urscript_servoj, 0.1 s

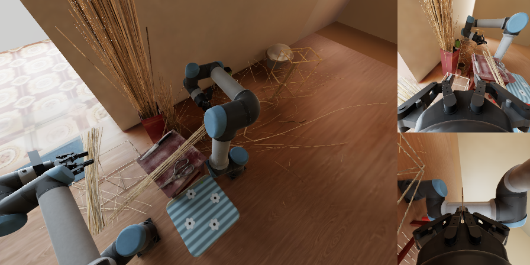R joints -195 -84 94 -20 -100 93, 227 -314 391, -98 9 -16, -15 9 98, 3. L joints -172 -110 112 -92 -153 79, 357 310 449, 12 -88 -46, -96 -22 17, 55. Camera -143 65 1075, 42 -31 -85, -60 -80 0
servoj([-3.4029, -1.4608, 1.6386, -0.3460, -1.7368, 1.6191]) # right
rq_move(247) # right
servoj([-3.0092, -1.9115, 1.9523, -1.6128, -2.6653, 1.3720]) # left
rq_move(90) # left

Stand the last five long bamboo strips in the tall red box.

servoj([-3.4082, -1.4631, 1.5641, -0.2535, -1.7326, 1.5592]) # right
rq_move(254) # right
servoj([-3.0075, -1.9105, 1.9479, -1.6110, -2.6673, 1.3752]) # left
